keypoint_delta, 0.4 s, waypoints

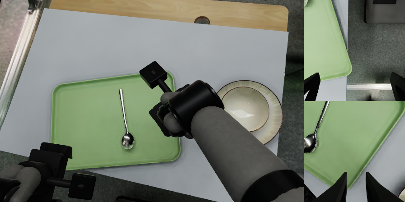R -52 593 140, -29 94 16, 79 14 59, 23. L -287 557 -8, 0 100 -2, -16 -2 -99, 89. Camera 717, -15 95 27, 99 15 0

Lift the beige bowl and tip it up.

R554493483537516481528502507 L500500500500500500500500500
